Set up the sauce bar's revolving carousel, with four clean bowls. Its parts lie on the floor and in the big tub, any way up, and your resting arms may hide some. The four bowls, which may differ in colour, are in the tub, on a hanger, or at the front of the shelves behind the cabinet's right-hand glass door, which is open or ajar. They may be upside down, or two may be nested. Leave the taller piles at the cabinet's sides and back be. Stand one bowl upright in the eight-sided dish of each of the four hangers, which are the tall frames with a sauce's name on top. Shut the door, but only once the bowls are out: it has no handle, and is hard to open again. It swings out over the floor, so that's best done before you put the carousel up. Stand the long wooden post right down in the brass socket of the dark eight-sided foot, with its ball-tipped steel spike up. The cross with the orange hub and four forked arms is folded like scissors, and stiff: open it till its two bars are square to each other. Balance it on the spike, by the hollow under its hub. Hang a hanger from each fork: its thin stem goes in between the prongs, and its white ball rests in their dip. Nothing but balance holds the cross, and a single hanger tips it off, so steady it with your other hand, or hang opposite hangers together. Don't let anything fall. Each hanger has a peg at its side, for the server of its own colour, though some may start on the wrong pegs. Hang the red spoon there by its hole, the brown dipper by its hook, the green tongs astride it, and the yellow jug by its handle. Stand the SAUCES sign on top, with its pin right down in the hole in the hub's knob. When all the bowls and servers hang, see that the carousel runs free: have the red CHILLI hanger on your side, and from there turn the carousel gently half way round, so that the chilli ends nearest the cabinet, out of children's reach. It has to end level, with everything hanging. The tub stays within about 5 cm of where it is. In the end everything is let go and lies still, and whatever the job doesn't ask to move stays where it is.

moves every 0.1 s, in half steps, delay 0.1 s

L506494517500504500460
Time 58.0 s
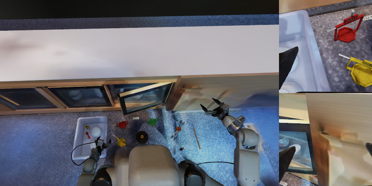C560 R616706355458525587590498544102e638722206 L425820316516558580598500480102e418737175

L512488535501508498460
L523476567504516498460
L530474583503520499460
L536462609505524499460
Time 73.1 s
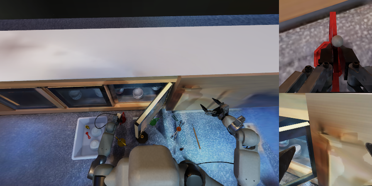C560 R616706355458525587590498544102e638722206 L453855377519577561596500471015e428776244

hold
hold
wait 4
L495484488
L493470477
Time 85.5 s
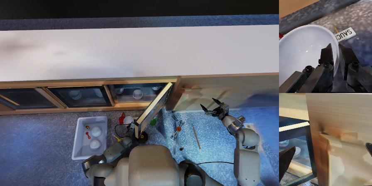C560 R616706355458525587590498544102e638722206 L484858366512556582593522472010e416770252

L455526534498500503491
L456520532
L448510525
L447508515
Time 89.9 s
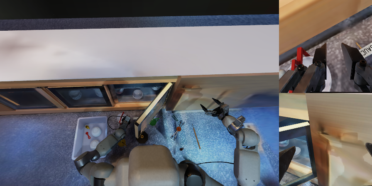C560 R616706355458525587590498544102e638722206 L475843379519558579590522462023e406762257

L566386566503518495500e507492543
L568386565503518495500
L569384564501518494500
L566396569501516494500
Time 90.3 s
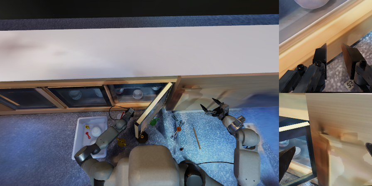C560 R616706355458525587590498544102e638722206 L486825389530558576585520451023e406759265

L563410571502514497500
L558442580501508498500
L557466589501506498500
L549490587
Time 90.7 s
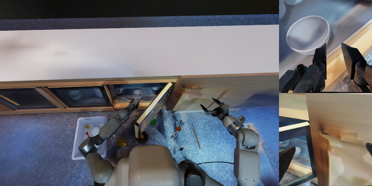C560 R616706355458525587590498544102e638722206 L502806406540556572580517442023e413756282

L536500586
L525506564
L518504545
L503504523e512486523
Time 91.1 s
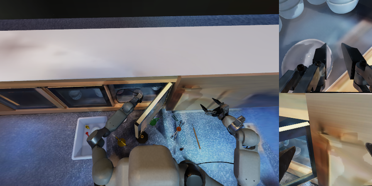C560 R616706355458525587590498544102e638722206 L510805420541556572579517442023e424754293

L499502509e500488512
L496504502
L495504501
L495502501
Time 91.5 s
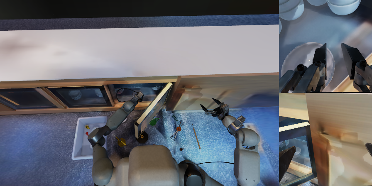C560 R616706355458525587590498544102e638722206 L511805422541556572579517442023e425753296

L495500501
L495500501
L497500501
hold
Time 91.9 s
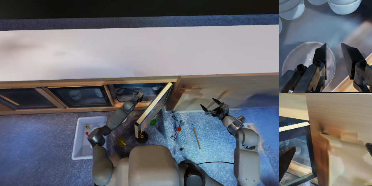C560 R616706355458525587590498544102e638722206 L510806422541556572579517442023e425753296

hold
L499526506
L497544510
L497550505
L501542503
L502536504
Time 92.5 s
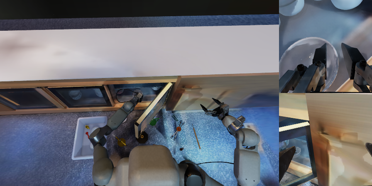C560 R616706355458525587590498544102e638722206 L509812424540556573580518442023e427753296

L503532502
L502526501
L503522502
L504520500
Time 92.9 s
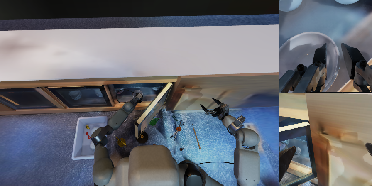C560 R616706355458525587590498544102e638722206 L509817425540556573580517442023e429754297

L503518502
L503518502
L505518503
L503510502
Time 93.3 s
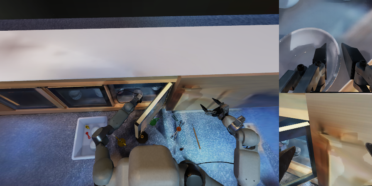C560 R616706355458525587590498544102e638722206 L509820426540556572580517442023e431754297

L504504500
hold
L504500500
L504500500
L505500499
L505500499
L505500499
L505500499
L505500499
L505500499
L505500499
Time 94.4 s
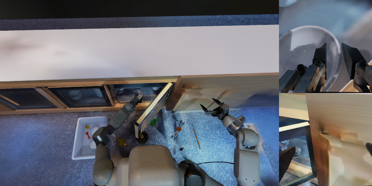C560 R616706355458525587590498544102e638722206 L509821426540556572580517442023e432754298

hold
hold
hold
hold
L500500500500500500477
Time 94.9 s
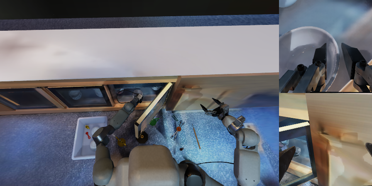C560 R616706355458525587590498544102e638722206 L510821426540556572580517442023e432755298

L500500500500498500477
L500500500500498500487
L501500498500500500489
L501500498498500499489
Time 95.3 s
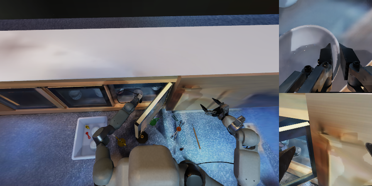C560 R616706355458525587590498544102e638722206 L510821426540556573580518442012e432755298

L501500498498500499489
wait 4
R488516500500500500460 L498490496
R479534500498500499460 L497478494
R460564497496498500460e493476473 L483474478
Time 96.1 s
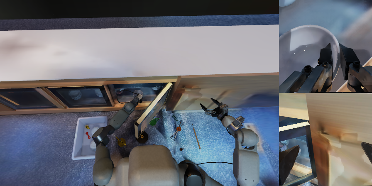C560 R615708355458525587590498544082e637722205 L510820425540557572580517442011e431755297

R446584497496496500460e493468468 L475472464
R432612493492496498460 L463484444
R425620493492496498460 L465486433
R416622493493494500468 L462486427
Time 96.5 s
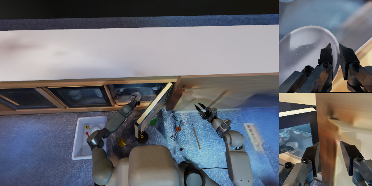C560 R605725355458527586589497545026e636718201 L504818416540557572580517442011e421755290

R419622492493496500482 L461486424
R419624492493496500500 L456484425
R414622492493494500500 L451486425
R417624491491494499500 L445484428
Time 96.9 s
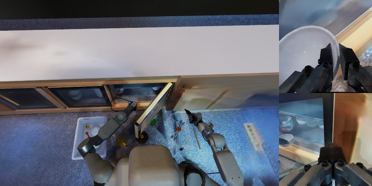C560 R590748355456530585589497546000e637717202 L494817400540557572580517442011e408755277

R417622491493494500500 L442484429
R421616493493496500500 L435482432
R426618492491496499500 L432484435
R425614493494496499500 L427484439
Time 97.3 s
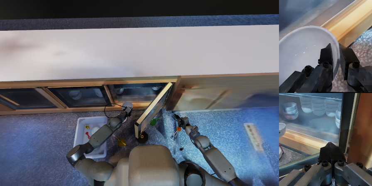C560 R574772354455534582587499549000e643716214 L481815385540557572580517442011e395749264

R428616493494496499500 L428486442
R425618493494494499500 L422484438
R425616498494496499500 L417484435
R426616501495498501500 L408486435e453424433
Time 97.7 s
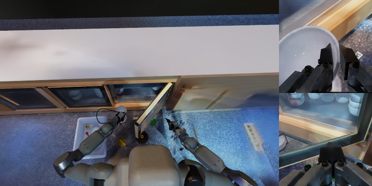C560 R560795352453538580586499551000e643726227 L465813372540557572580516442011e384737252

R426612501495498501500 L404486435e458418436
R437602500 L397486454
R446586501496498500500 L392488474
R463562499 L398488496
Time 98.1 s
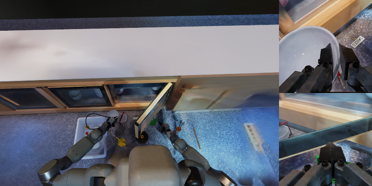C560 R546816352452540578585500553000e631748227 L446811361541557571580516442011e376721241

R477544500 L402492505
R488522500 L428490509
R495508501 L443492511
L473494507
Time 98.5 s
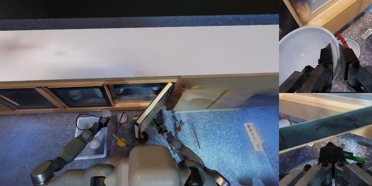C560 R541824352452541577585501553000e626754228 L431810360541557571580516442011e373713239

L485494505
L494494506
L494494506
L494494506
L497494505
L497494505
L497494505
L497494505
L498496503
L498496503
L498496503
L498496503
L498496503
L498496503
L499496502
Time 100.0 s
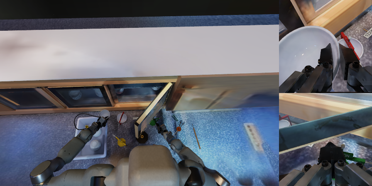C560 R541824352451541577585501553000e626754228 L428810361540557572580517442011e373712239

hold
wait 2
R483500513
R463500527
R451498541498498499500
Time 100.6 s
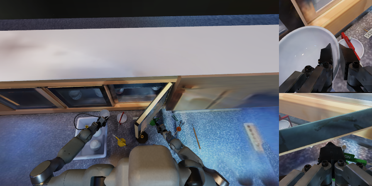C560 R539824354451541577585501553000e624756229 L428809361540557572580517442011e373712239

R448498546
R446496552
R445496554502498501500
R459496543
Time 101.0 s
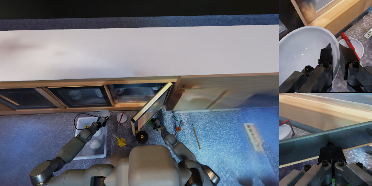C560 R528824363451542576584501554000e617764236 L428809361540556572580517442011e373712239

R465500544500498500500
R461504551500496500500
R467500548
R473500554500498500500
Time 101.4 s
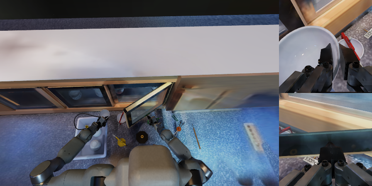C560 R520824372449541575583501556000e609769244 L428809361540556572580517442011e373712239

R470502559
R478500554501498498500
R479500555
R483504557498498499500
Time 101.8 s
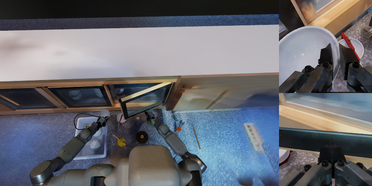C560 R514824383447541574582500558000e603773253 L428809361540556572580517442011e373712239

R482500554
R494500534
R497502526500498500500
R498506524
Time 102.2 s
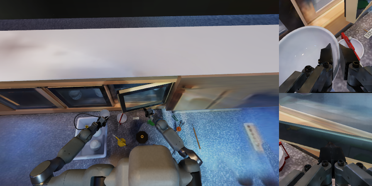C560 R511824391446541574581501559000e598774261 L428809361540556572580517442011e373712239

R499500530
R498500524
R498500520
R498500515
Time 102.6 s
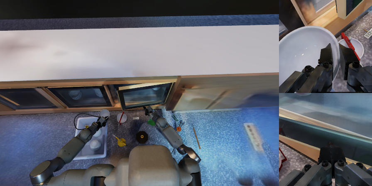C560 R510824396446541573581501559000e596773265 L428809361540556572580517442011e373712239

R498502515
R498500515500498500500
R498500515
R501500510
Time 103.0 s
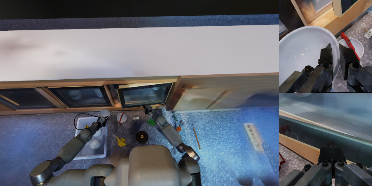C560 R509824399445541573580501560000e595773267 L428809361540556572580517442011e373712239

R500500504
hold
hold
hold
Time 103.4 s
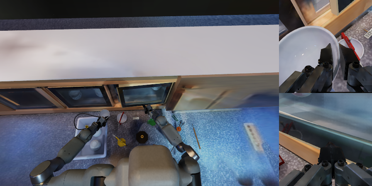C560 R509824400445541573580501560000e594773269 L428809361540556572580517442011e373712239

hold
R501500505
R500500512
R500500516
R500498516
R500498516
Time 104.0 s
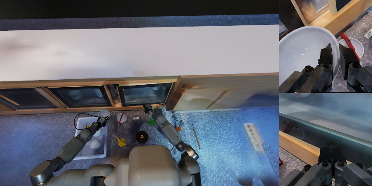C560 R509824402445541573580501560000e593773270 L428809361540556572580517442011e373712239

R500500516
R500500516
R500500516
R502500517
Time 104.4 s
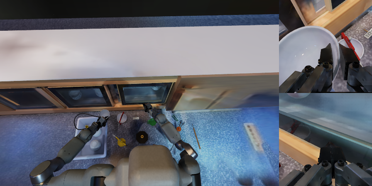C560 R509825405445542572580501560000e592773272 L428809361540556572580517442011e373712239

R500500500
R500500500500500500500
hold
hold
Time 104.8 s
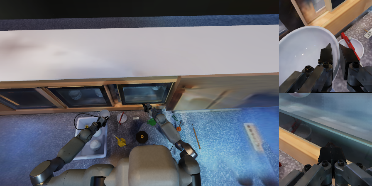C560 R508825404445542572580501561000e592773272 L428809361540556572580517442011e373712239

hold
R512494488 L512506491
R520486477 L525512480500502500490
R534480462 L552526459498506499490
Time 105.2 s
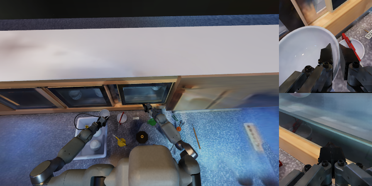C560 R509824403444542572579501561000e594773271 L429809361540556573580518442011e373712239

R542476453 L569534445498508499490
R554488455499500497500 L591542431497510498490
R562498462498498496500 L600546424497510498490
R580520470493496492500 L611548426497510498490
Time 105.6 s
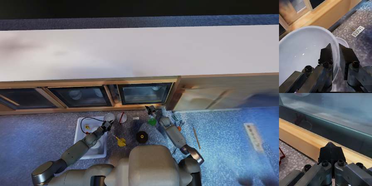C560 R518821395444543571579501561000e602771263 L442815351543556571576519438011e374715238

R595536479493494489500 L615550430497510498490
R604544468494494487500 L619550442498510496490
R607546451492494486500 L619554451498510496490e535588488
R601548427491494488500 L620554461497512498490e544596489
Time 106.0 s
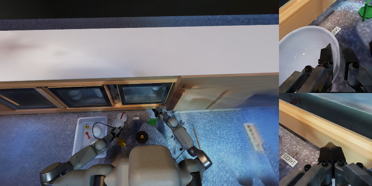C560 R536828389445551566576498565000e613765258 L465824339548556567572519433011e378727238

R595540417493494489500 L617554471497510498490
R591540407492492490500 L614552479498510499490
R591536407492490490500 L616556475498510499490
R595534409493490489500 L617554478498510499490
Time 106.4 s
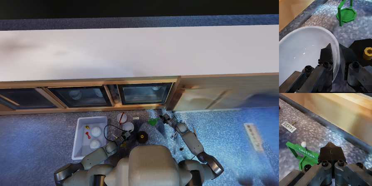C560 R556836372445558560572496569000e625757249 L489834334554556563566518427011e388745238

R593532408491490488500 L617556478498510499490
R594528407490490489500 L615554489498512499490e578578513
R594522407492490490500 L614556495498512499490e583574516
R597516406492490490500 L601552513500508500490
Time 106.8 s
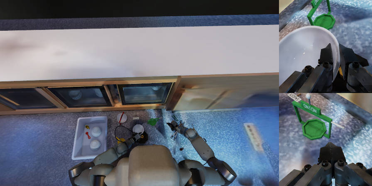C560 R575842354446566552566495575000e636744240 L513845331559556558560517422011e402761241

R596510403492490490500 L595550521499508502490
R598506404493490492500 L586546527499508502490
R597506401492490493500 L581542531499508502490
R596514399491492492500 L569538529497508501490
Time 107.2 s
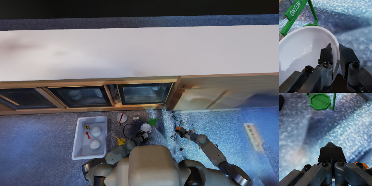C560 R593843335446571545560495580000e644729235 L532853336562556554555518419011e417771248

R593520397492490490500 L562532525498508499490
R577538392489488491500 L547528518
R568554391489488491500 L537524512499504502490e542514515
R552558403491490492500 L521514503
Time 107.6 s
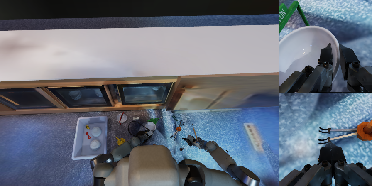C560 R610848315446576537553496585000e647719233 L543858341565556552552517416011e428775255

R539562409490490494500 L508504502
R528554424491492495500
R527548437493494496500 L504502498
R520534454495494497500 L504502498
